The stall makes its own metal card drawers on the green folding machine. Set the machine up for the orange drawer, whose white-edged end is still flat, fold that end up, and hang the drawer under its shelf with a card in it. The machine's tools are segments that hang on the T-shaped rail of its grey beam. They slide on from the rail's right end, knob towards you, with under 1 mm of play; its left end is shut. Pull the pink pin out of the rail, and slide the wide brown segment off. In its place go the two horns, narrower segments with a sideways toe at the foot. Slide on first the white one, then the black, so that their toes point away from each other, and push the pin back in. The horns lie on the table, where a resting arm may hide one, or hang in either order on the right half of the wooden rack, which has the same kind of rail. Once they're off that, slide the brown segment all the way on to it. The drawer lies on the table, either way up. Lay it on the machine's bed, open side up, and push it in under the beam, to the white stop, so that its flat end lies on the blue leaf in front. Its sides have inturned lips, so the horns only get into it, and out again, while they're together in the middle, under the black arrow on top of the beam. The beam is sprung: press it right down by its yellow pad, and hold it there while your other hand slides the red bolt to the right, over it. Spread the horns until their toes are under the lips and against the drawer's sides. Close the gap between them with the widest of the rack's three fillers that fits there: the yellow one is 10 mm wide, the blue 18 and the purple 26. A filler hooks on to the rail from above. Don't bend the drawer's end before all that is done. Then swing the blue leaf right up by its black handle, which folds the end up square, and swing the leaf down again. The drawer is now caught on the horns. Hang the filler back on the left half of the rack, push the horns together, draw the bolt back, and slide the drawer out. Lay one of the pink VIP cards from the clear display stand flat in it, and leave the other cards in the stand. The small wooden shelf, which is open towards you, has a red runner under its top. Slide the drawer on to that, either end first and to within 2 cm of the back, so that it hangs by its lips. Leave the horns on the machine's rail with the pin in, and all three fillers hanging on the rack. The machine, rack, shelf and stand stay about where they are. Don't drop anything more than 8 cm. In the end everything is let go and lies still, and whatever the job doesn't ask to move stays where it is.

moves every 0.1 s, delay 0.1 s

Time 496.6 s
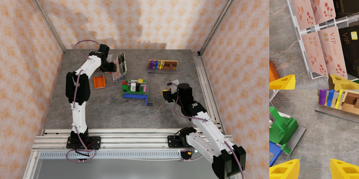C561 R556700359469558575593502536038 L460721411521593530598482488040

L512506511505499499500
L511508509504498499500
L510507508504498499500
L508507504502498500500
L505508500
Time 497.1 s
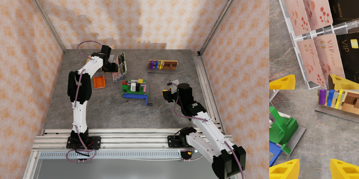C561 R556700359469558575593502536038 L462723413522592533597481487040

L503510497499498501500
L502512496
L501514494497499501500
L501514494497499501500
L501513494498499501500
L501511494
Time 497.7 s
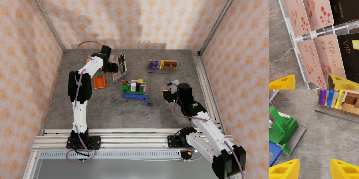C561 R556700359469558575593502536038 L462724413522592532597481487040

L501510494
L502508496
L502507496
L502505498
L502502500
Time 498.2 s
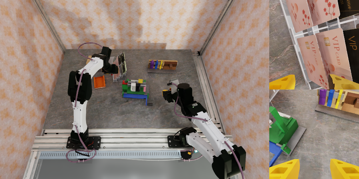C561 R556700359469558575593502536038 L461727411521593529597482487040

L503499501
L502498502
L501498501
L499497501
L499498501
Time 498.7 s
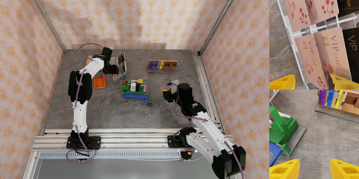C561 R556700359469558575593502536038 L462727411521593530598481488040

L499498500
L499498500
L500498500
L500498500
L501498501
L503499502
L504500503
L504502503
L503504503
L501506503
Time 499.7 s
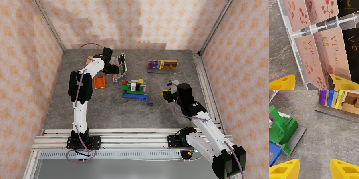C561 R556700359469558575593502536038 L463727411521593531598482488040

L500508502
L500510500498500500500
L499510499
L499510499
L499510499
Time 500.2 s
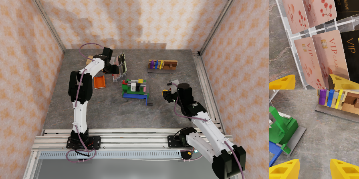C561 R556700359469558575593502536038 L463727412521592532598482488040

L499509499
L499510499
L499510499
L499508499
L500505499
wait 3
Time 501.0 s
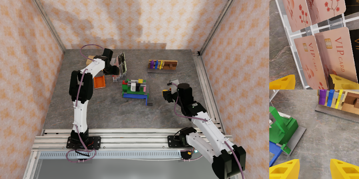C561 R556700359469558575593502536038 L463730411521593530598482488040

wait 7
L500499500500500500490
L500499500500500500490
L500499500500500500495
hold
hold
hold
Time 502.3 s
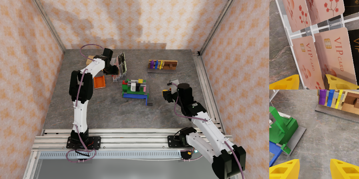C561 R556700359469558575593502536038 L463729411521593530598482488031

L498500499500499501488
L497500498499498501488
L493500495498494506492
L490500493497490511500
L491499494498491511500
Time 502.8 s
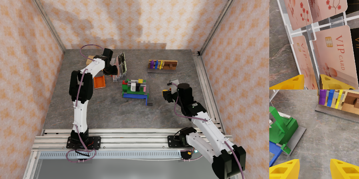C561 R556700359469558575593502536038 L462730410518594528598484492018

L493499495500490512500
L494501495500489513500
L493500495500487514500
L493499496500487514500
L496501499501489511495
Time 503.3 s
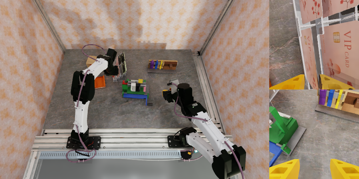C561 R556700359469558575593502536038 L462728409503596529600495504018

L497504501501492508495
L498505502502494506500
L500504504502495505500
L499502503502496505500
L499502502502497504500
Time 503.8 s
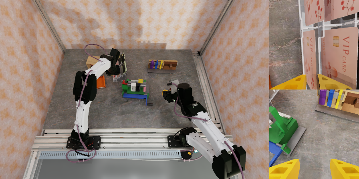C561 R556700359469558575593502536038 L463728410498595531599499510013

L497503500501498504500
L497503500501499504500
L497503500501499504500
L497503500501499504500
L498503499500499503500
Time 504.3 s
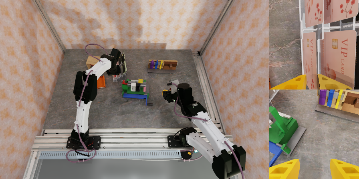C561 R556700359469558575593502536038 L463728410496595532599501511013

L498503499
L498504499
L499503499
L499502499
hold
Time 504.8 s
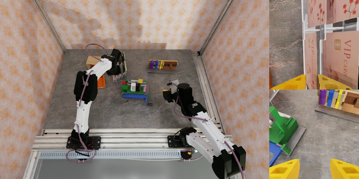C561 R556700359469558575593502536038 L462728410494595532599503512013

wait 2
L500501499500500500495
L500501499500500500495
L500501499500500500495
L500501499500500500495
hold
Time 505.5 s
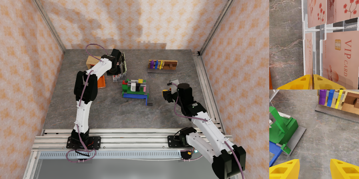C561 R556700359469558575593502536038 L462728410493595532599503512002

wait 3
L500492498501501499506
L500483497503501498500
L500477497504501498500
L499471496505501497500
L500469499505501497500
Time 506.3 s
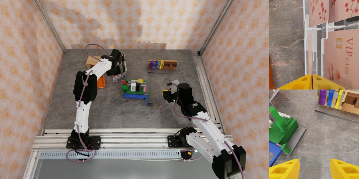C561 R556700359469558575593502536038 L462728409493594532599503512001

L501466501506501497500
L502466503507501497500
L502468503506501497500
L502470503506501497500
L502472503505501497500
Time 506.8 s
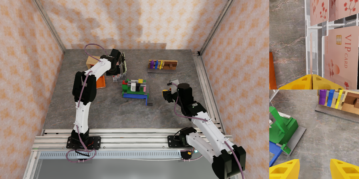C561 R556700359469558575593502536038 L462726408493594533599503512001

L502472503505501497500
L502472503505501497500
L502475502505501497500
L502481502504501498500
L501491502
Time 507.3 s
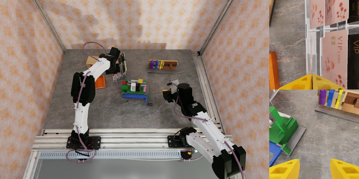C561 R556700359469558575593502536038 L462719409495592538599500512001

hold
L500503501
L500503501
L500503501
L500503501
L500503501
L500503501
L501503501
L501503501
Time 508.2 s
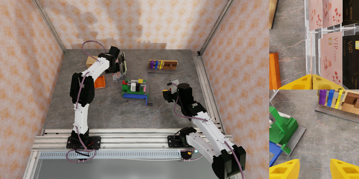C561 R556700359469558575593502536038 L462718409496592539599500512001

L500503501
L500503501
L500503500
L498497501499501498500
L494491502499502496500
L493485505504504488500
L490481508508504481500
L481481500510504474500
L478475494512504469500
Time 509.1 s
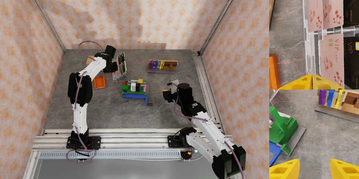C561 R556700359469558575593502536038 L458719409509592537599487510001

L475474489513504467500
L475475488513505467500
L475480485512505468500
L475483482511505468500
L474486482511504471500
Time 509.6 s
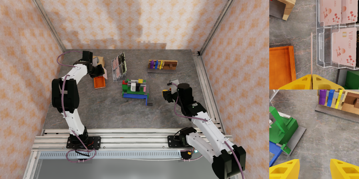C561 R556700359469558575593502536038 L442719401540581543587451512001

L473486484511504474500
L480494489510503481500
L486504492508502486500
L497510490503501492500
L502514487498500496500
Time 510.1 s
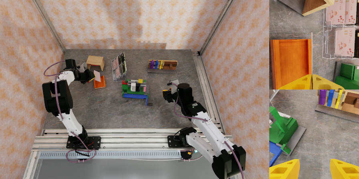C561 R556700359469558575593502536038 L431721396555569547574434512001

L503511490498500498500
L502508492
L502506494
L502505494
L502505495
L502505495
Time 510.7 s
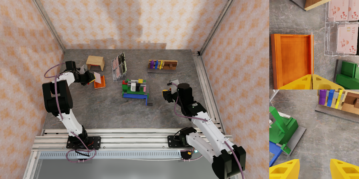C561 R556700359469558575593502536038 L431723394555570546573433514001

L502503496
hold
L501497501
L500496501
L500497500
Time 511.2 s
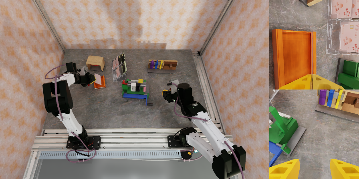C561 R556700359469558575593502536038 L432725393555570546573433514001

L500497500
L500498500
L499498500
L499498500
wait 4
L498505501501499502500
L497511503501499503500
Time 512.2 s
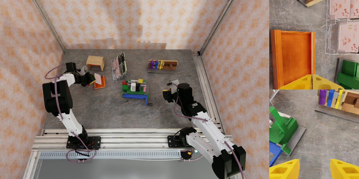C561 R556700359469558575593502536038 L432725393556569546573433513001

L500516503501499503500
L503519504500499503500
L503519503499498503500
L504520503498498502500
L506521502497499502500
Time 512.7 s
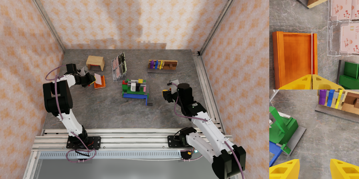C561 R556700359469558575593502536038 L432726394555568549573432513001

L508522502497500502500
L507522501496500502500
L508523499496500502500
L509522498496501502500
L510522497496502501500
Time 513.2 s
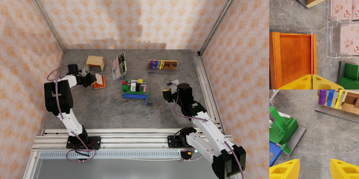C561 R556700359469558575593502536038 L434728394555568549572432512000

L508520499496501502500
L505519499496501502500
L504518498496500502500
L503518498496500502500
L503518498496500502500
L503518499496500502500
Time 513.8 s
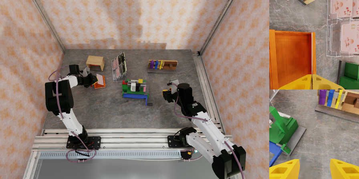C561 R556700359469558575593502536038 L435729394556568548572432512000

L503516499497500502500
L501510499
L500504500
hold
hold
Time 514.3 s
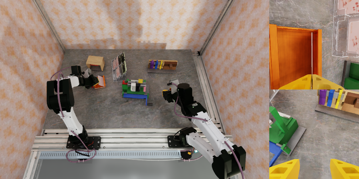C561 R556700359469558575593502536038 L436733394555570546573433513000

hold
hold
L500501499499500500514
L499501499499500500512
L500500499499500499507
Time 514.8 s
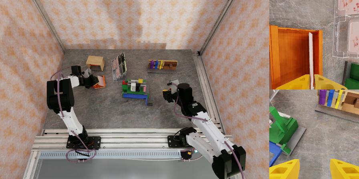C561 R556700359469558575593502536038 L435733394554570546574434514013

hold
hold
hold
L497498494498501498500
L493498490496502498500
L490496489496502497500
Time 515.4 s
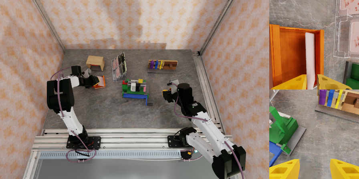C561 R556700359469558575593502536038 L435734393554571545574434515013

L488492491498503497500
L488481494501502498500
L490472495503503499500
L490470501506502500500
L490468508509501501500
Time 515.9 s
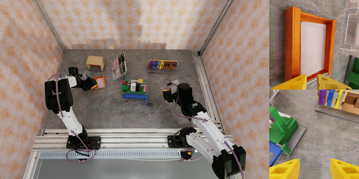C561 R556700359469558575593502536038 L432734388556573540572434520013

L492469510510501502500
L494472510509501501500
L495473509508501501500
L495474509508501501500
L496474509508501501500
L496474509508501501500
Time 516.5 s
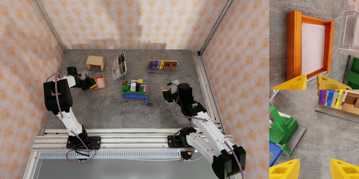C561 R556700359469558575593502536038 L430732389555572542573434519013

L496477507507501501500
L498486504504501500500
L500496500
L501502498
L501503498
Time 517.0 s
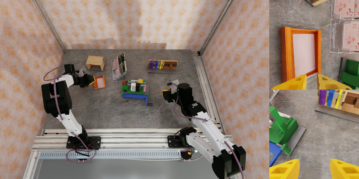C561 R556700359469558575593502536038 L429726391555570546573434514013

L501503499
L500503500
L500502500
L500502500
L500502500
L500502500
L500502500
L500502500
L500502500
L500502500
L495501508506496509507
L490500516512491518507
L489496514517487526511
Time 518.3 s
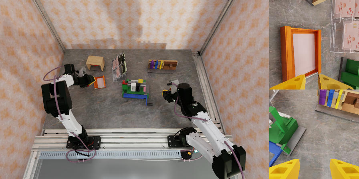C561 R556700359469558575593502536038 L428727392551571549576437514019

L492489509520485530508
L493480507523484530513
L491477507524483530509
L490479505523482529514
L491479503522482529510
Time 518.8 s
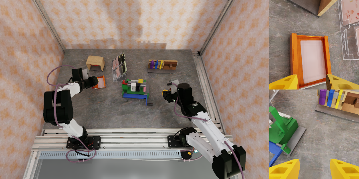C561 R556700359469558575593502536038 L430725390520572566592463512040

L491477500523482529516
L492474497524482529512
L495475493523482527522
L498476490522484526517
L502476489519487520525
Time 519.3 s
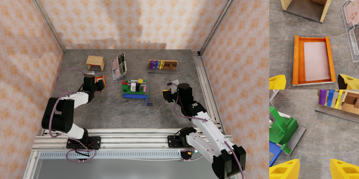C561 R556700359469558575593502536038 L435723386493562578598492516072

L504476489517490514517
L502485496514493508512
L500497502511495505505
L495508503506496504500
L493516500500497503500
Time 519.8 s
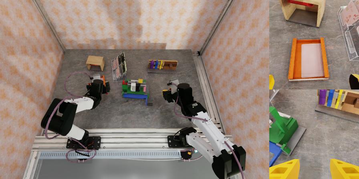C561 R556700359469558575593502536038 L439723384485553583599501517092

L493511498500497503500
L494503499502497502500
L495501499503497502500
L495500499503497502500
L495500499503497502500
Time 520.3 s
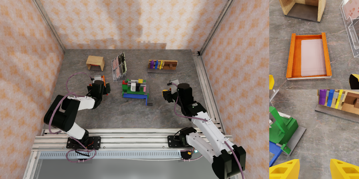C561 R556700359469558575593502536038 L439726384485555582599502517092

L495499499503497502500
L495499499503497502500
L495499499502497501500
L497499500
L498499500
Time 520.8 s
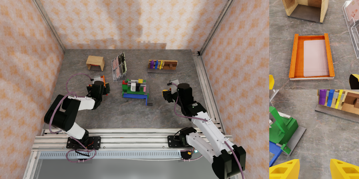C561 R556700359469558575593502536038 L437725383482553583598503519092

hold
hold
hold
hold
L501503504502500499500
L501505508505500499500
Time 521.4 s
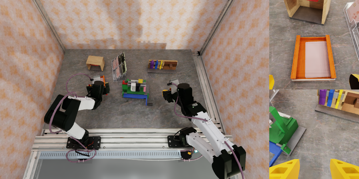C561 R556700359469558575593502536038 L437725384481552583598503520092

L501511510504499499500
L500513511504499499500
L500510512504500499500
L500508512504500499500
L500506513504500499500
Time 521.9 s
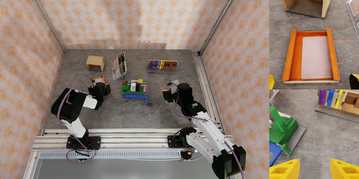C561 R556700359469558575593502536038 L437733386481552583598503520092

L500505513504500499500
L500502513504501499500
L500499511503501499500
L500497510
L501499509502501499500
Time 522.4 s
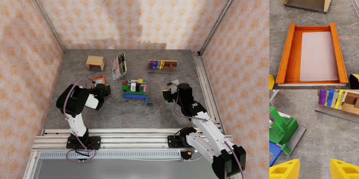C561 R556700359469558575593502536038 L436737387480552583598503521092

L501502507500501500500
L501503507
L501500507
L501498508
L501498507
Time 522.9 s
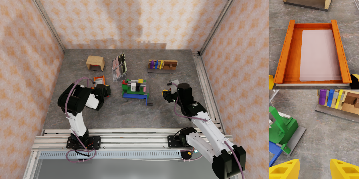C561 R556700359469558575593502536038 L436739387480552583598503522092

L501498507
L501498507
L501498507
L501498506
L502498505
L503498503
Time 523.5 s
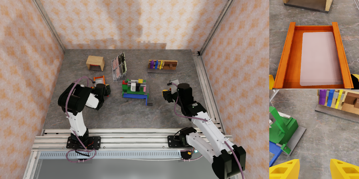C561 R556700359469558575593502536038 L436739388480551583598504522092

L502499502
L501500500
hold
hold
hold
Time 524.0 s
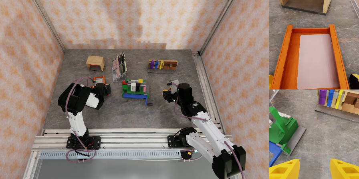C561 R556700359469558575593502536038 L437738389481551584598503520092

L500501499499500500460
L500501499499500500460
L500500499500500500460
L500500499500500500460
L500500499500500500460
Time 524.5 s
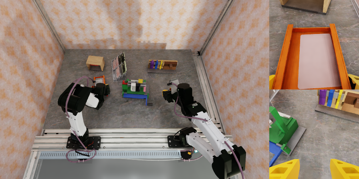C561 R556700359469558575593502536038 L437739389481551584598503520080

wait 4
L499499494495501501490
L498498489491501503490
L500486491492504502490
L503476495494508500490
L499472502499515498490
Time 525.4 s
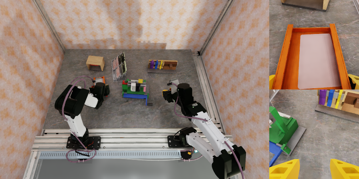C561 R556700359469558575593502536038 L436736386483557580598506517080

L495468509503520496490
L485471513506523496490
L481474513507525497490
L480482510506523498490
L482486509504520499490
